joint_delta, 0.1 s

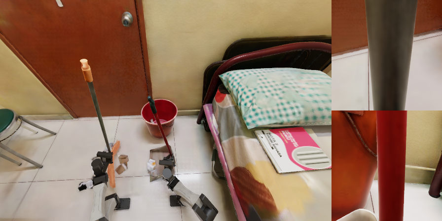R joints 43 56 15 41 55 -11, 289 -177 172, 98 -21 -1, -20 -96 21, 16. L joints 17 50 33 0 19 18, 318 299 192, 96 -5 -28, -11 -97 -20, 15. Camera -86 -115 1209, 62 -3 -78, -5 -100 0

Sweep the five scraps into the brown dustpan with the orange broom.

R500501504500500499484 L555501486493600543485
